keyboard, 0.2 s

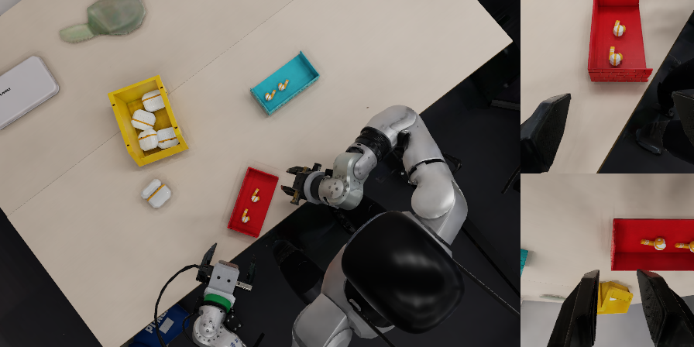R 58 877 34, -53 83 17, -32 -1 -95, 31. L -57 891 -125, 26 59 76, 95 0 -32, 82. Camera 952, 0 100 5, 100 0 0

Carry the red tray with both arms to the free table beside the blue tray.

R> x1 L> d1 r1 w1
